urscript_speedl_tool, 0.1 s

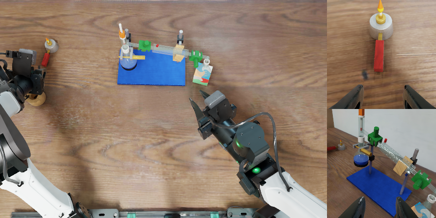R 92 697 268, -57 15 81, 80 -12 58, 31. L -394 854 421, 11 64 76, 99 1 -15, 40. Camera 906, 1 95 32, 100 -1 0

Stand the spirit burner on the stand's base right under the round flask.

speedl(in_tool([0.023, -0.078, 0.006, -0.09, 0.23, 0.19]), a=5) # right
rq_move(173) # right
speedl(in_tool([0.006, -0.028, 0.048, 0.03, 0.04, -0.03]), a=5) # left
rq_move(145) # left
